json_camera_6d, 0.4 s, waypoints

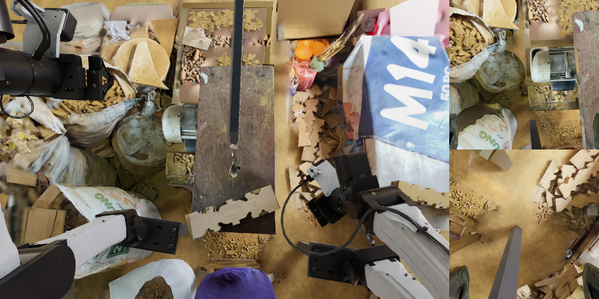R 265 130 705, -4 14 99, 83 -55 11, 84. L -260 -129 488, 10 -20 97, 99 8 -9, 98. Camera 1123, -7 -27 -96
{"right": {"position": [0.265, 0.130, 0.705], "rotation": [-0.556, -0.825, 0.097, 0.830, -0.546, 0.110], "gripper": 0.084}, "left": {"position": [-0.260, -0.129, 0.488], "rotation": [0.056, -0.977, -0.207, 0.993, 0.076, -0.089], "gripper": 0.098}}

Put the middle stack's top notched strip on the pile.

{"right": {"position": [0.357, 0.137, 0.749], "rotation": [-0.091, -0.992, 0.088, 0.994, -0.095, -0.050], "gripper": 0.085}, "left": {"position": [-0.260, -0.129, 0.488], "rotation": [0.056, -0.977, -0.207, 0.993, 0.075, -0.090], "gripper": 0.098}}
